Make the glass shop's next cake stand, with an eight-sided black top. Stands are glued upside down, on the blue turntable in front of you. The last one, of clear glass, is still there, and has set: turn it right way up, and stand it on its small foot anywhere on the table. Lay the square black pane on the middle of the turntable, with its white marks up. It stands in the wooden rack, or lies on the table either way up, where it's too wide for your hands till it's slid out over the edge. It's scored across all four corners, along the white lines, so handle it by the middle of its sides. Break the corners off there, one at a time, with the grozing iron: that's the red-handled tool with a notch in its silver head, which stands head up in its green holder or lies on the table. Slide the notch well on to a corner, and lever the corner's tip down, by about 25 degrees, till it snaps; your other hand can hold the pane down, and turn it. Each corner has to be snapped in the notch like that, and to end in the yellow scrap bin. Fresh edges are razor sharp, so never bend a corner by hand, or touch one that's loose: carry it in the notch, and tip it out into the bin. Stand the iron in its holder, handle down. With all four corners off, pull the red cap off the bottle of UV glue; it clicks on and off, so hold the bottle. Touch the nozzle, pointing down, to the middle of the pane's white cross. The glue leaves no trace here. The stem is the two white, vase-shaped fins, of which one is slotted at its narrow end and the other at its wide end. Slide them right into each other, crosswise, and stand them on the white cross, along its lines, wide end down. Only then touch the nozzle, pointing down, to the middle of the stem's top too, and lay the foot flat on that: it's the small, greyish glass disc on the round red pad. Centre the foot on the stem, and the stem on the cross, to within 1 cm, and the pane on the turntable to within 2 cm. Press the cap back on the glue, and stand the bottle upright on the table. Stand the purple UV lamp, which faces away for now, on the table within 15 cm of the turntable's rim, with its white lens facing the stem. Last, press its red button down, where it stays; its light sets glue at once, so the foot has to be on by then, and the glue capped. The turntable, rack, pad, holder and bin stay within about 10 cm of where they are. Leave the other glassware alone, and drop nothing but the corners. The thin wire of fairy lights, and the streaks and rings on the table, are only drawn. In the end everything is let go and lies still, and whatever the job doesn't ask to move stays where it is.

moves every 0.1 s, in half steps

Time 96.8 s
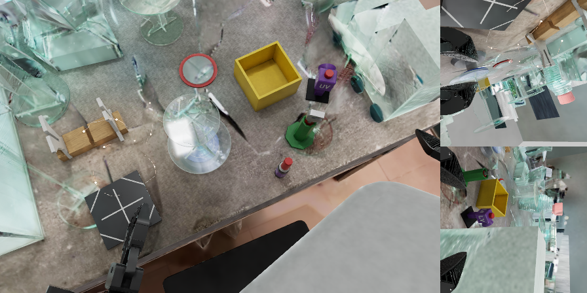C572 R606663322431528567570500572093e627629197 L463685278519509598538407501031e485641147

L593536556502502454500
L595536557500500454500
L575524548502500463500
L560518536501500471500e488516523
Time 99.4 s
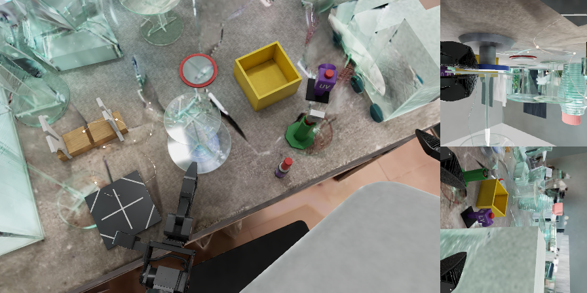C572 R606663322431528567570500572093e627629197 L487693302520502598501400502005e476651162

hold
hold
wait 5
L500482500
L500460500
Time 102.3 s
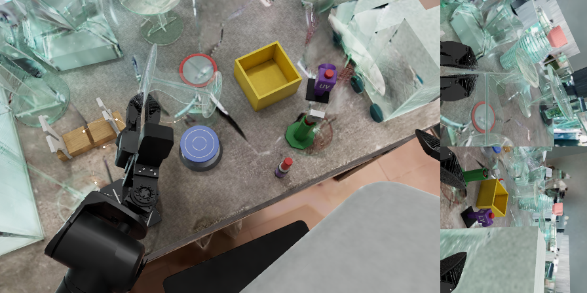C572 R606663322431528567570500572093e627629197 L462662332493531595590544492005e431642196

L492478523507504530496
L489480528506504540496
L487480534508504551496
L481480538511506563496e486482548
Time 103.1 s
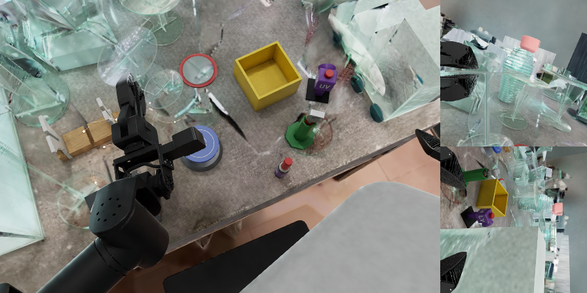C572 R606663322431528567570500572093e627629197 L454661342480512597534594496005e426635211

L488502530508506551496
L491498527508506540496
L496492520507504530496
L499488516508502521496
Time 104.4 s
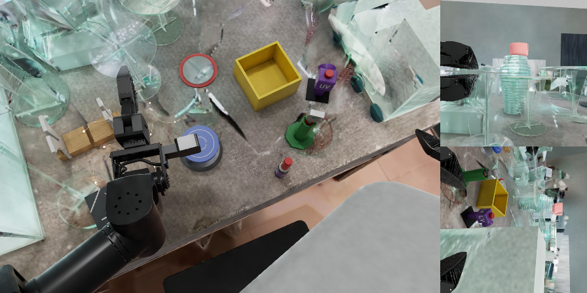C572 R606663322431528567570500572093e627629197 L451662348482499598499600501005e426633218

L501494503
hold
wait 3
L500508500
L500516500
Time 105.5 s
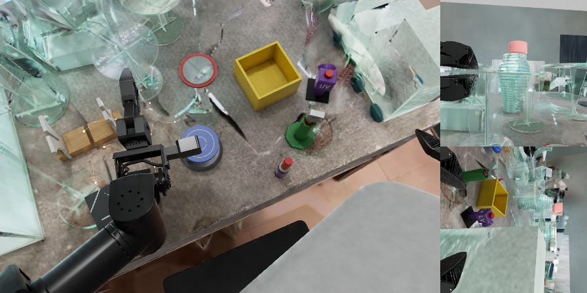C572 R606663322431528567570500572093e627629197 L451666348482498598499600502005e428634218

L499532497
L499530497499500497496
L499520497
L497512497
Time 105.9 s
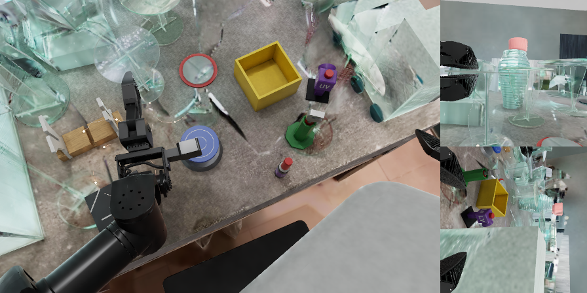C572 R606663322431528567570500572093e627629197 L451670348483498598500600502005e430636218

L499508497500498500526
L499508497500498500526
L499510497496500499521
L497520495494500500508
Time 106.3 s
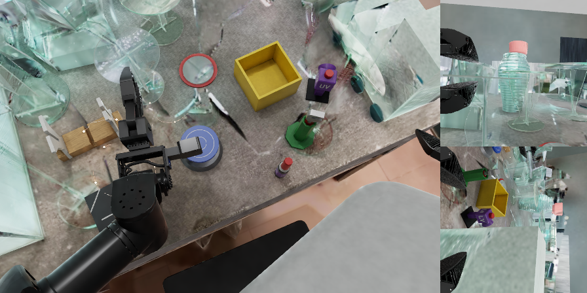C572 R606663322431528567570500572093e627629197 L451668349482496598500600504029e430636219

L497520495
L498520493
L498520493
L498520493
L497522495
L497522495
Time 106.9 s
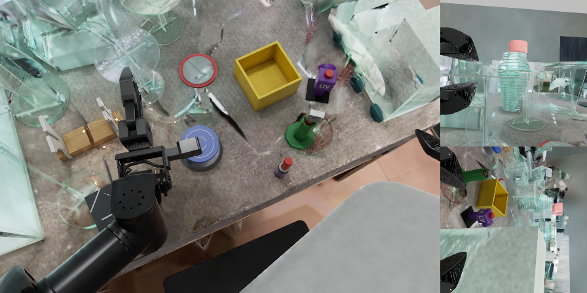C572 R606663322431528567570500572093e627629197 L451668349482496598500600504030e430636218

L497516495
L499514496
L499514496
L499516496
L499516496
L499512497
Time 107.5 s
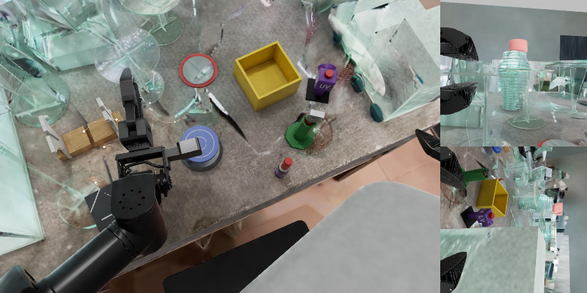C572 R606663322431528567570500572093e627629197 L451669349482497598499600503030e430636218

L499510497
L499510497
L499510497
L499510497
L499510496
L499508497
L499506497
L501506498
L501504498
L501506498
L501504498
L501504498
L501504498
L501504498
L501504498
L501504498
hold
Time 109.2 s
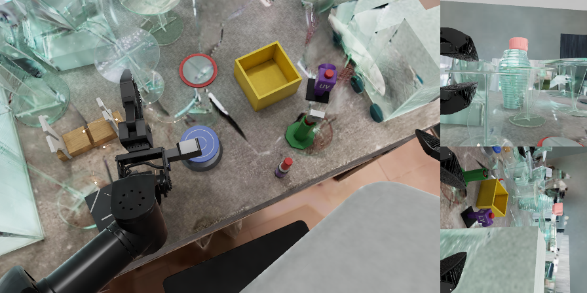C572 R606663322431528567570500572093e627629197 L451670348482498598499600502030e430636218

hold
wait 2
L501500490
L502500480
L507502465
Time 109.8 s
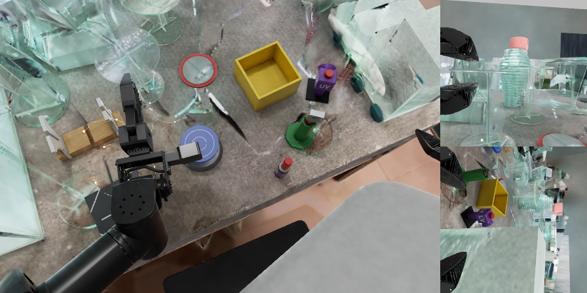C572 R606663322431528567570500572093e627629197 L451671345482498598500600502030e429636216

L511500453
L506514430497492484500
L497528415491484470500
L488536416485476455500
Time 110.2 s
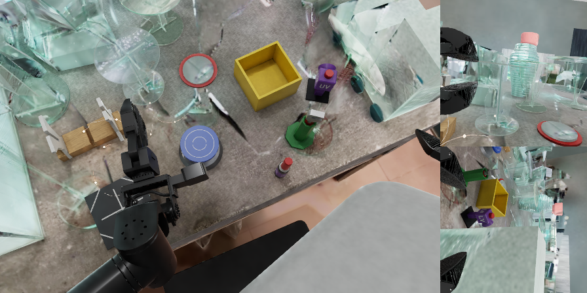C572 R606663322431528567570500572093e627629197 L452675333476504597510599498030e428638208

L477536423482470446500
L473526436481466443500
L467522447480464445500e542534451
L471514461481460448500e562544472
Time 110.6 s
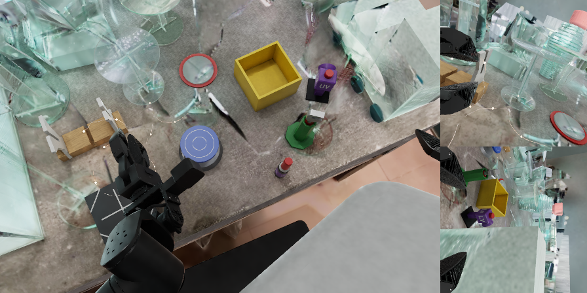C572 R606663322431528567570500572093e627629197 L446685317460537584554584489030e435645197

L470518465481456448500
L473512474483456448500
L471514474481454449500
L470514475487456449514
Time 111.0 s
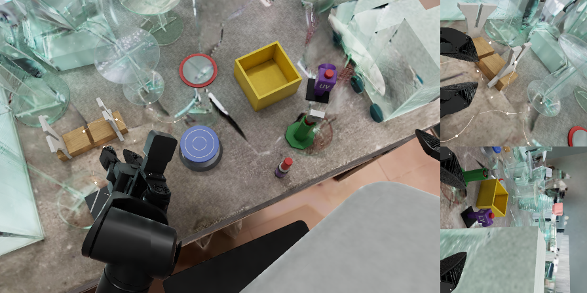C572 R606663322431528567570500572093e627629197 L442690310456562565580561497030e450653199

L480504489493472470514
L462508481483468475511e455474559
L461514477477458461500e464474570
L450518467474442445500e484480573
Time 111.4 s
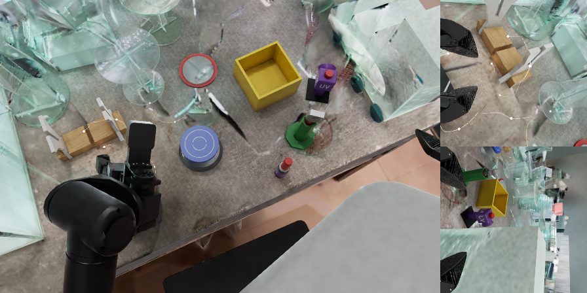C572 R606663322431528567570500572093e627629197 L441694306460576551591542509044e447651205

L448522460471432434500e424452546
L449526456469428427500e389430529
L439528448468432437500e392430515
L435526447469438448500e415440508
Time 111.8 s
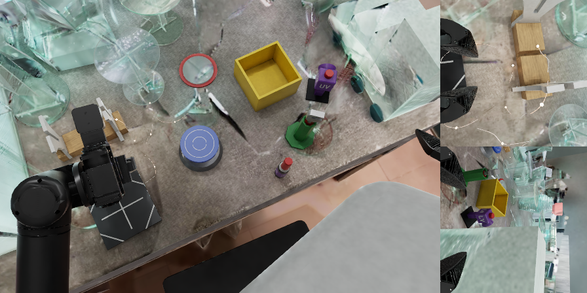C572 R606663322431528567570500572093e627629197 L437699300481594528593508537045e436644210

L446518465478458470500e446458503
L469512486489480488500
L495506496496494494500
L496500501e491492501
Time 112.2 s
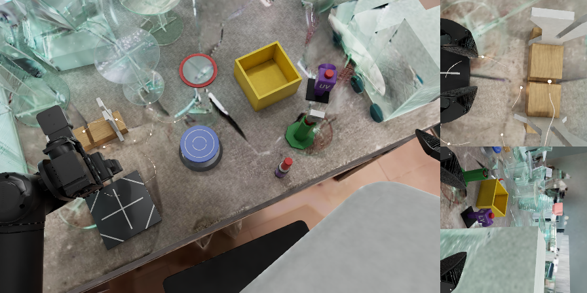C572 R606663322431528567570500572093e627629197 L432702296488598517587502549045e430639210

L497496503e492492499
L497496503
L499496504
L499496504
L499496504
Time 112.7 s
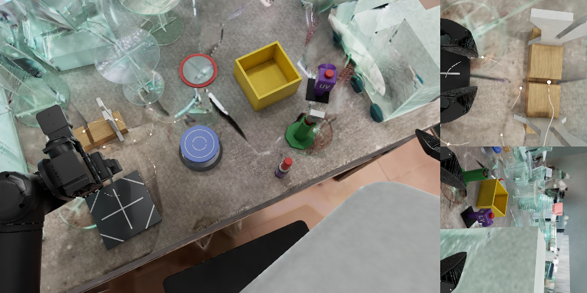C572 R606663322431528567570500572093e627629197 L432701296487598517587502549045e429638210

hold
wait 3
L501510503
L505520504501502498500
L508526503e484488497
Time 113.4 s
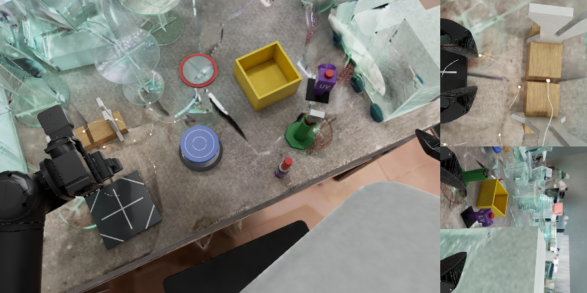C572 R606663322431528567570500572093e627629197 L432704297489598518587501549045e429638210

L504524499e480482496
L496516494
L499514497
L498514499
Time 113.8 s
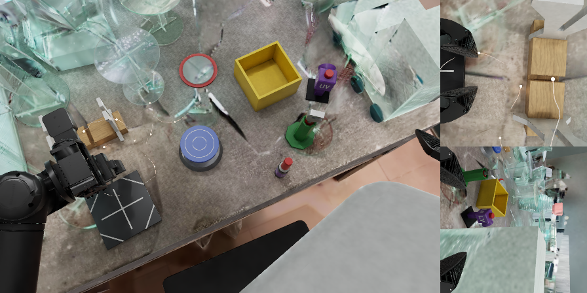C572 R606663322431528567570500572093e627629197 L432707297488598518587501549045e427636210

L501514498e488488498
L504514499e486486498
L497514497
L499510497
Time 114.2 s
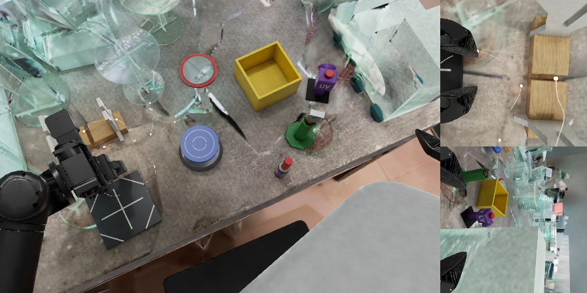C572 R606663322431528567570500572093e627629197 L433709298489598519587501549045e425635210

L499508497
L499506496
L499506496
L499506496
L499506496
L499506496
L499506496
L499506496
L504506487
L509504478498502499500
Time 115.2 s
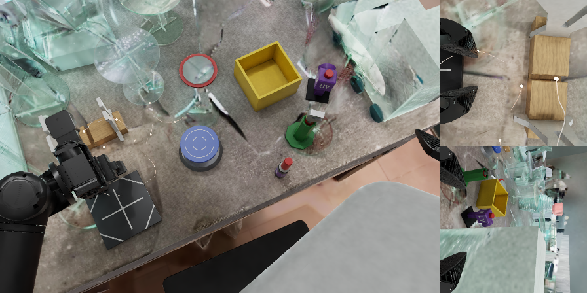C572 R606663322431528567570500572093e627629197 L433709297489598519587501548045e425635209

L515502473498506499500
L514502475500510500500
L518504478500514500500e484486486
L520504479498516499500e482484490
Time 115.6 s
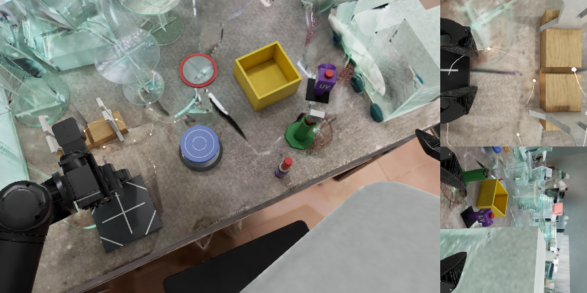C572 R606663322431528567570500572093e627629197 L436708293490598520591501542045e423634206

L517504480497514501500
L516504484500512500500
L518504478500512500500
L516506470498510499500
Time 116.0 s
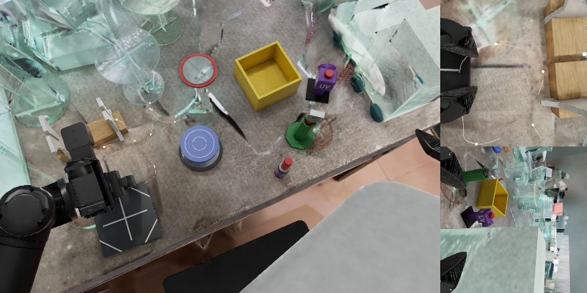C572 R606663322431528567570500572093e627629197 L439708290491597521594501534045e421632204

L516506465498506499500
L514506463e487488475
L511504468e487486477
L510506470
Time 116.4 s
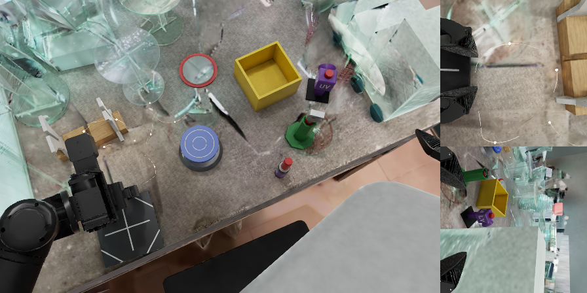C572 R606663322431528567570500572093e627629197 L441708285491597521594501533045e420630200

L512506470
L512506470
L509504473
L506504477
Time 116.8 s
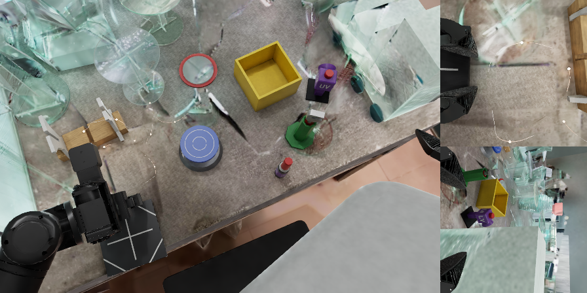C572 R606663322431528567570500572093e627629197 L443708280492597521595501533045e419630196

L504504480
L504504482
L502504486e491488495
L504504487e491488497
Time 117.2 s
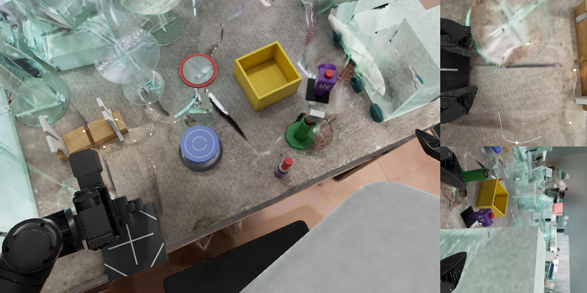C572 R606663322431528567570500572093e627629197 L444709277492597521594501533045e418628193

L505502485
L508502484
L504504487
L503506492
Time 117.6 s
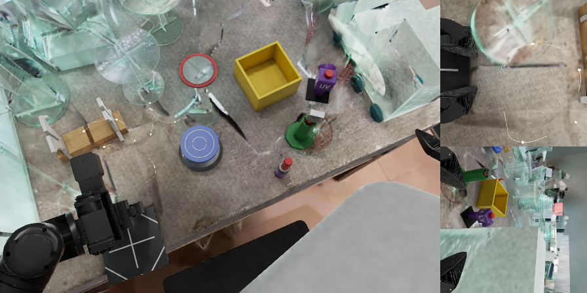C572 R606663322431528567570500572093e627629197 L444708276492597521595501533045e417627192

L501504496
L501504496
L501504496
L501504496
L501504496
L501504496
L501502496
L500502500
L499500504
L497498508
L496494513
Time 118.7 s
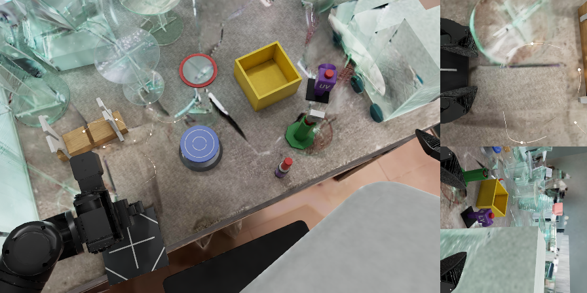C572 R606663322431528567570500572093e627629197 L444709276492598520595501533045e417627193

L496474511
L497456509
L505448491518488496486
L511448472533476488486
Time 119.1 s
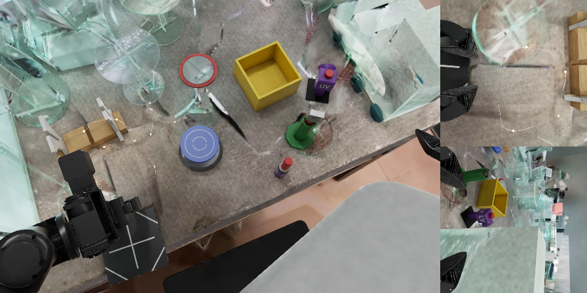C572 R606663322431528567570500572093e627629197 L445702278493597525593497537042e415624190

L520470439539472483489e464386372
L512488456526482492500e476412425
L518500445520484490500
L514494469523484489500
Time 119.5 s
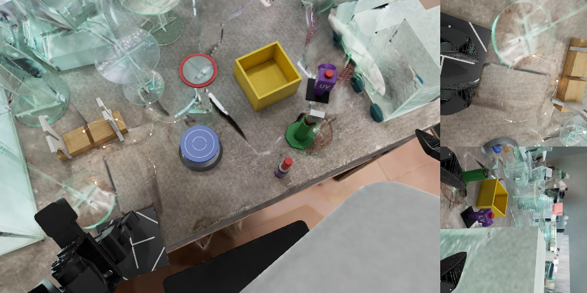C572 R606663322431528567570500572093e627629197 L447697271496588548583477550031e410606172

L519504443520484490500
L513496460522484490500
L526506428526478485500
L522496425542466480500
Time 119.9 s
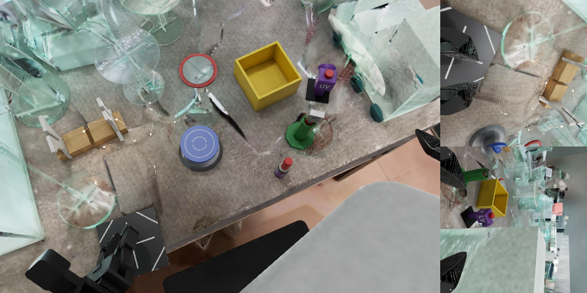C572 R606663322431528567570500572093e627629197 L449693263493572569572455553031e410597167

L533512393540462473500
L526516401538462473500
L524514415538466473500
L516510440532474481500
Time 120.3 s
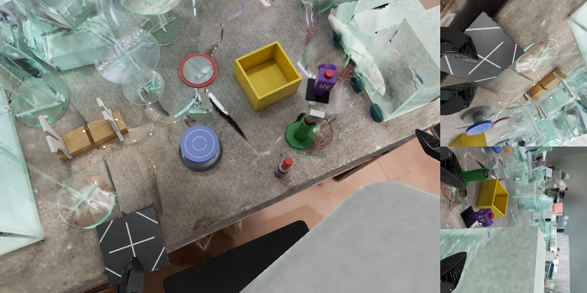C572 R606663322431528567570500572093e627629197 L454694246486549586548427549031e422608151

L512510456520482485500e562530447
L506502475518486489500
L501502479515488492500
L504506476523484487500
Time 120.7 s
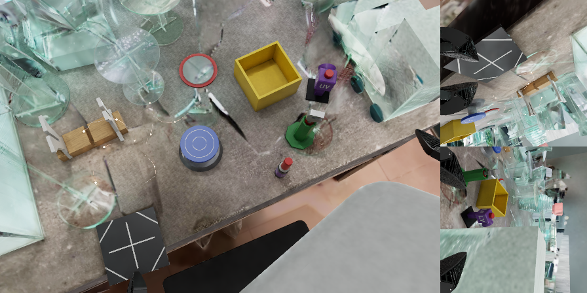C572 R606663322431528567570500572093e627629197 L456694241481537591536416541031e433613143

L510510470532482479500
L511532468541480471500
L506546475547478467500
L495550490544480470500
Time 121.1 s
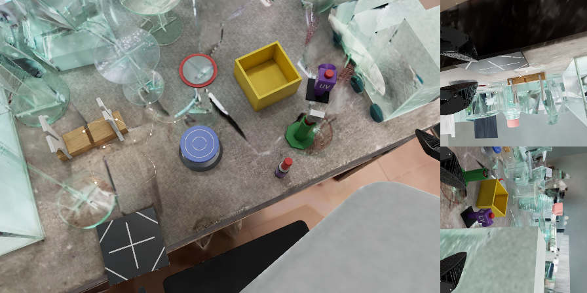C572 R606663322431528567570500572093e627629197 L459699234475516595514403520031e446621138

L492550499535484476500
L490536505523490487500
L492524506515494492500
L494508504508498496500
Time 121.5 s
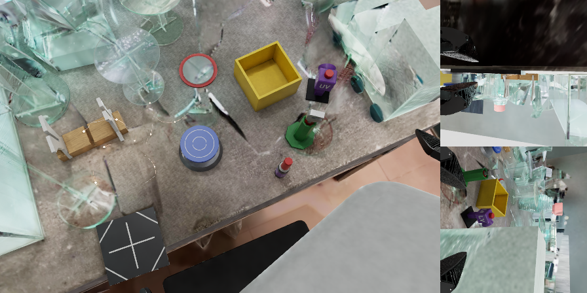C572 R606663322431528567570500572093e627629197 L459707233469502595499400502031e455631141

L496502505
L496498505
L496498505
L496498505
L496498505
L496498505
L499500504
